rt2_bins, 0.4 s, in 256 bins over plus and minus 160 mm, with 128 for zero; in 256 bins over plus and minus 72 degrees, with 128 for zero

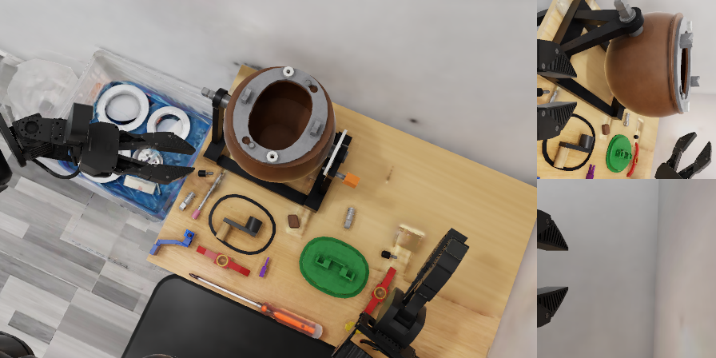R 383 -225 200, 86 -11 50, 47 -17 -86, 44. L 350 219 84, 37 -83 -41, -91 -42 1, 29. Camera 211 -4 884, 21 9 -97, 42 -91 0

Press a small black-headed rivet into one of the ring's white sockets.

0 128 128 128 128 128 128 150 126 129 110 129 127 130 183
